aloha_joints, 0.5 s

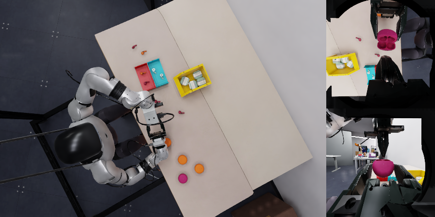R joints -20 -28 16 7 48 -14 67, 258 -27 154, 15 95 26, 99 -16 3, 49. L joints -137 47 -109 -3 -70 44 -55, 268 24 184, 3 -23 -97, -99 11 -6, 0. Camera 290 -60 1077, 3 8 -100, 92 -40 0
[-2.387, 0.819, -1.906, -0.052, -1.222, 0.773, -0.961, 0.00, -0.352, -0.496, 0.272, 0.131, 0.839, -0.236, 1.163, 0.60]

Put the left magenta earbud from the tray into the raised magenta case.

[-2.297, 1.141, -1.899, -0.304, -1.516, 0.910, -0.466, 0.49, -0.352, -0.496, 0.272, 0.131, 0.839, -0.236, 1.163, 0.07]
